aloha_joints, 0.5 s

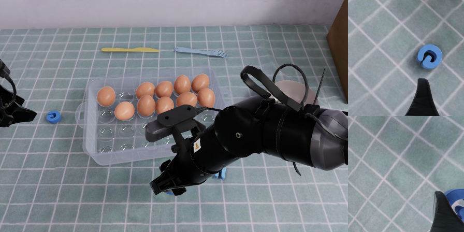R joints 48 104 -73 19 38 -1, 266 59 75, 11 43 -90, 60 -75 -29, 31. L joints 24 108 -86 -36 62 87, 431 377 80, 39 -41 -82, -71 -70 2, 49. Camera 48 48 543, 61 1 -79, 0 -100 -2
[0.416, 1.883, -1.502, -0.631, 1.087, 1.511, 0.50, 0.836, 1.817, -1.281, 0.324, 0.662, -0.009, 0.31]

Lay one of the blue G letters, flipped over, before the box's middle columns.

[0.423, 1.893, -1.514, -0.624, 1.076, 1.512, 0.51, 0.876, 1.962, -1.285, 0.139, 0.439, -0.275, 0.26]
